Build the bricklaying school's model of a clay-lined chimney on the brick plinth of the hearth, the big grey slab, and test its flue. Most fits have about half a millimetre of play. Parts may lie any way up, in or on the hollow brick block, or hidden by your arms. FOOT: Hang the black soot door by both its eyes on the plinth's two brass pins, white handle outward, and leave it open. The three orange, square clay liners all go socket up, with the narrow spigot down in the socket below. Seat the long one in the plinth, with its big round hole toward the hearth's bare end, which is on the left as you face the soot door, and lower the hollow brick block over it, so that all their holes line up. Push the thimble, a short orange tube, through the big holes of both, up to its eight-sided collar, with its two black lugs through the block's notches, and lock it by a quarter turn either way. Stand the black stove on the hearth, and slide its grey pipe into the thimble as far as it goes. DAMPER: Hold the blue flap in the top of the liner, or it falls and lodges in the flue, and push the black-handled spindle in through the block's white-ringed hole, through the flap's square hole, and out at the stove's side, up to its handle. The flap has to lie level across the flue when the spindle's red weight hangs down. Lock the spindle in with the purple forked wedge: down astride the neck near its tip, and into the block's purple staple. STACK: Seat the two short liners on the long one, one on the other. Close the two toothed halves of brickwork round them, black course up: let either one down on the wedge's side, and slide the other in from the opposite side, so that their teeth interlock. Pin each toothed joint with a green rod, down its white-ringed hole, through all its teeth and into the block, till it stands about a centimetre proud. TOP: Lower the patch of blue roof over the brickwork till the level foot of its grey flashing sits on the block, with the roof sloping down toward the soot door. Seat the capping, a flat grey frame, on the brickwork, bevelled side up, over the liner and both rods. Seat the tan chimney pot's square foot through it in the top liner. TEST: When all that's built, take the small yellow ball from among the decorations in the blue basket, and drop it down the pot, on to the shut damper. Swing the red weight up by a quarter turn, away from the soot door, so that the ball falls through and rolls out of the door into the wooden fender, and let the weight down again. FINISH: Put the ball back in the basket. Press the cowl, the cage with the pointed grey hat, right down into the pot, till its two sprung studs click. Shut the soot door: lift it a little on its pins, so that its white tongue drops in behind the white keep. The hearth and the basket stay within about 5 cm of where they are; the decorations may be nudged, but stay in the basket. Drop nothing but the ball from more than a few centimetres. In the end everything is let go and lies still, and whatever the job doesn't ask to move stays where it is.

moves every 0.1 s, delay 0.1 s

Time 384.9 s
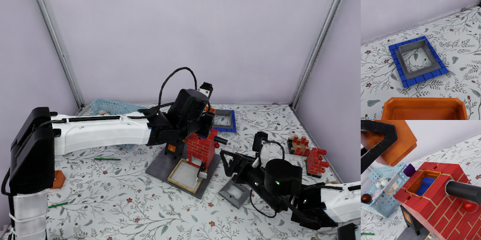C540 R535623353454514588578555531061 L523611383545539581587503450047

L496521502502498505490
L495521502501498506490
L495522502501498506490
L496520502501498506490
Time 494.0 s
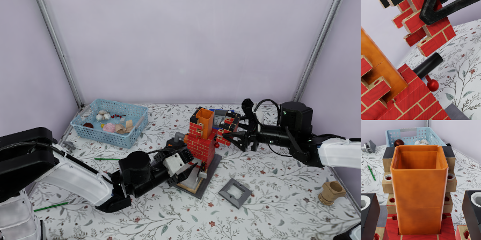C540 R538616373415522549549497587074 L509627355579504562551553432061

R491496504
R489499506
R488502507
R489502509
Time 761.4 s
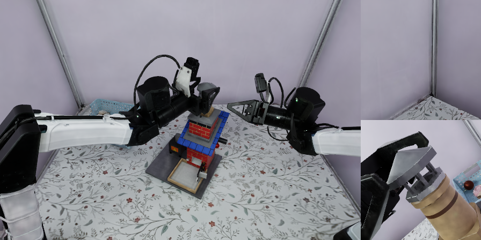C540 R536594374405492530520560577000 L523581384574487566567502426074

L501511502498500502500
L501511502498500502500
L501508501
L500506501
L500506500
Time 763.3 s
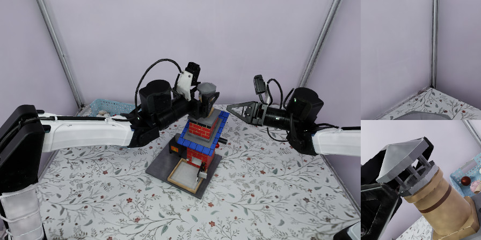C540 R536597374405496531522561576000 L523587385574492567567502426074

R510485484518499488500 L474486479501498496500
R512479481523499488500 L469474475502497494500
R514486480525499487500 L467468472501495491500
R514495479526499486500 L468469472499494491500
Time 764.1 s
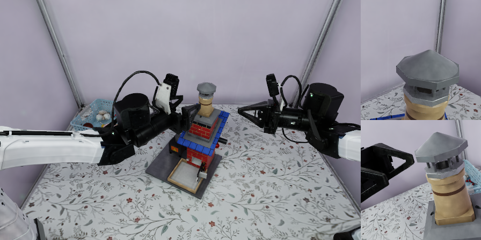C540 R542594365406505533534523591000 L508589372570497572571494430067

R510533487516500490500 L469493481491485491500
R509531489516500491500 L471500480489483490500
R509531489518500492500 L472509479487481490500
R508525491516500494500 L476512482489484492500
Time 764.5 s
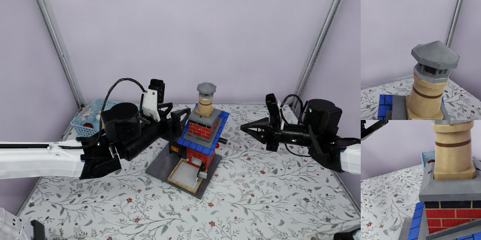C540 R545607361407511534535508593000 L501589364561499580578481440063

R508526493516501495500 L486515481490485494492
R507524494518501495500 L494518483491484495492
R506523495516501496500 L497518485492486496495
R506527496513501495500 L507527485493488500500
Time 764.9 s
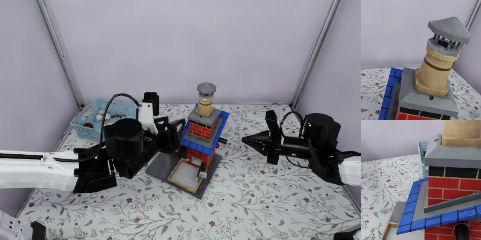C540 R547617358407513535535496593000 L499594357552505585583471452055

R505526497512501496500 L512530490494489503500
R506530496511501496500 L516532490495489505500
R505522497509501497500 L513518493497491503500
R505521496507500497500 L515512492499492501492
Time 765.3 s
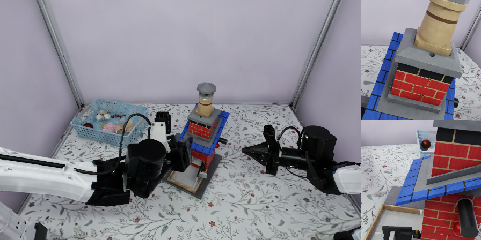C540 R548627357408515537536490593000 L504608352545515588587474459055

R504519495506500497500 L516512493500492501492
R505527493503500496500 L520518493500492503495
R505528492500500496500 L522525490500493505500
R504523493499500497500 L521526490501493506500
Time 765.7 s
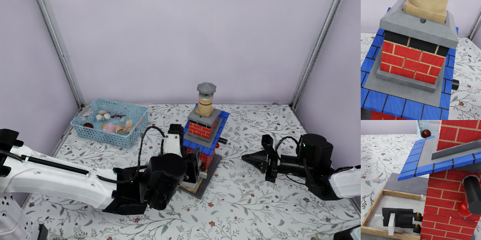C540 R549634355409518537535488593000 L510616350541519589590477463048

R503515494 L517519492502494504500
R503509496 L516520493502494504500
R502505497 L516522492502494504500
R502501497 L512513494502494503500
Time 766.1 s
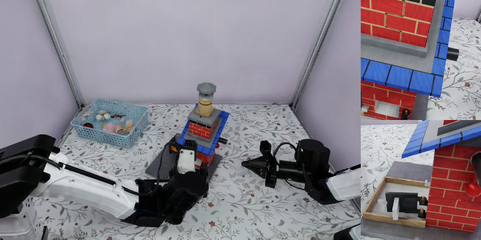C540 R550639354410521537536489593000 L516628347538523590592484465048

R502501497 L511516493503494504500
R502502497 L510519493503494505500
R502502497 L512523493504494505500
R501502497 L512529492504494506500
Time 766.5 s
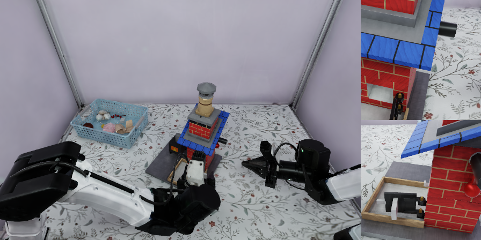C540 R550639354410520538536488593000 L521637345534525591594489467048

R500501498 L511528492504495506500
L512524493504496505500
L512517498504496503500
L511513503504497502500
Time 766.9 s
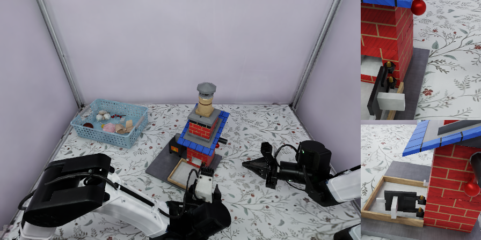C540 R550639354410520538536486592000 L524650343531527591595497468048

L509507509504497501500
L508503512504498499500
L508498517504497498500
L507496519504497498500
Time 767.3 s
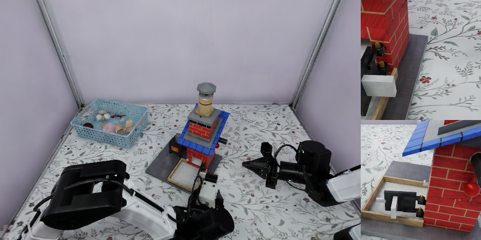C540 R550639354410520538536486592000 L526657344530528591595500469048

L508495516504498498500
L508495511503499499500
L508495509
L508495509
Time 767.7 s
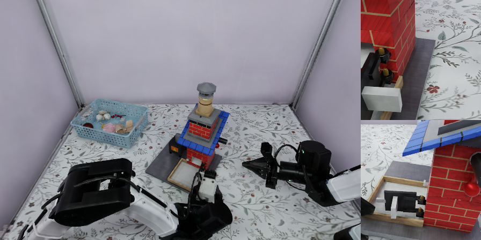C540 R550639354410520538536486592000 L526658349528526592596500471048

L507495509
L506495508503499500500
L505495507
L506494505
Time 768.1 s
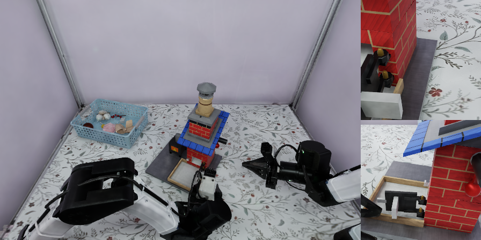C540 R550639354410520538536486592000 L526660351528526592596500471048

L506492504
L505492503
L505491502
L506491502
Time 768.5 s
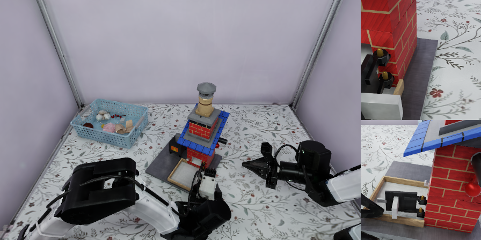C540 R550639354410520538536486592000 L526660351528526592596501471048

L505492502
L504492502
L502495502
L500498501
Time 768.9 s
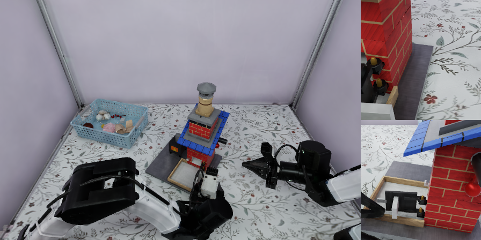C540 R550639354410520538536486592000 L528658352529525593595500470048

L499499501
L498500501
L497500501
L498500501
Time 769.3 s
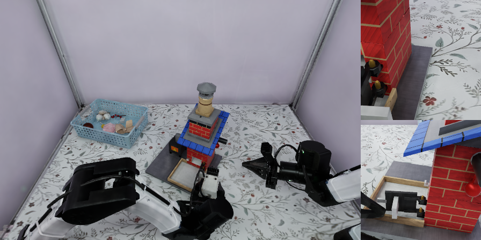C540 R550639354410520538536486592000 L528658352529524593596501470048

hold
hold
hold
L498499500500500499500
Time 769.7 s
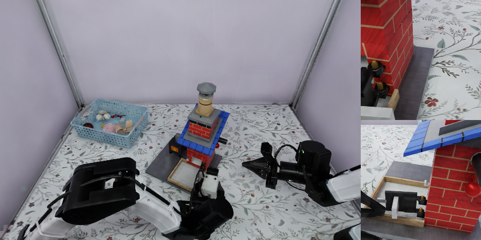C540 R550639354410520538536486592000 L528658352528524593596501471048

L497497500500500498500
L491498501
L485498502
L480499504
L480494506500502499500
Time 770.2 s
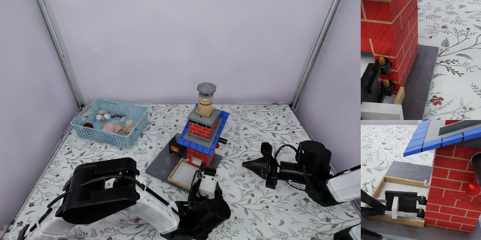C540 R550639354410520538536486592000 L525660353527524593596501472048

L483487508500503497500
L484485509499503497500
L488486511499504497500
L491486511499505497500
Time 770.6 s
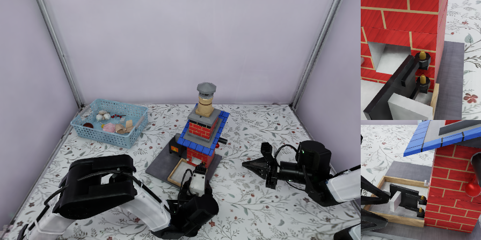C540 R550639354410520538536486592000 L518661356525524594596503474048

L493486512499505497500
L494486513500505497500
L497486513500504497500
L498486512501504496500
